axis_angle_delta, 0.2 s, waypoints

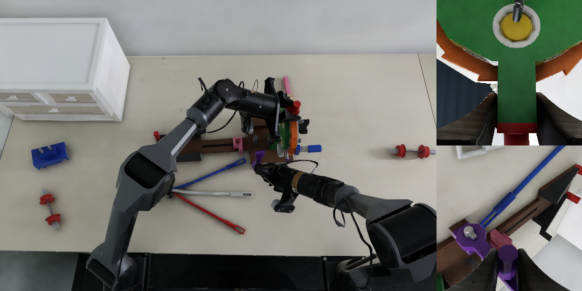R 274 -74 92, 44 65 -61, -6 70 71, 14. L 394 -155 211, 6 -86 -50, 100 6 0, 28. Camera -11 4 989, 37 5 -93, 2 -100 -4

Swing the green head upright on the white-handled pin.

right position: 0.0 -1.5 -0.3; rotation: 1.00 0.01 0.09 4.2; gripper: 1.2
left position: 0.1 0.2 0.1; rotation: 0.30 -0.87 0.39 0.3; gripper: 1.7
